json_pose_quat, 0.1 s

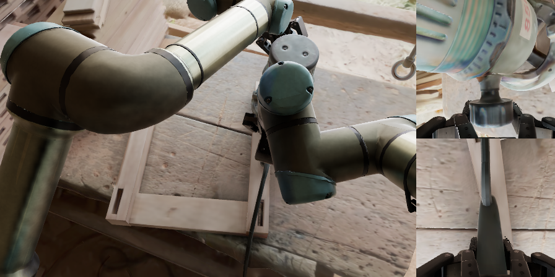R 468 -48 137, 34 -1 -94, 19 98 5, 35. L 713 -99 145, -30 -62 -73, 22 70 -68, 53. Camera 71 -1 768, 50 14 -85, 14 -99 -8
{"right": {"position": [0.468, -0.048, 0.137], "rotation": [0.174, 0.096, 0.980, 0.010], "gripper": 0.035}, "left": {"position": [0.713, -0.099, 0.145], "rotation": [0.099, -0.159, -0.915, 0.356], "gripper": 0.053}}

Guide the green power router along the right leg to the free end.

{"right": {"position": [0.468, -0.049, 0.141], "rotation": [0.175, 0.096, 0.980, 0.010], "gripper": 0.000}, "left": {"position": [0.713, -0.099, 0.148], "gripper": 0.012}}
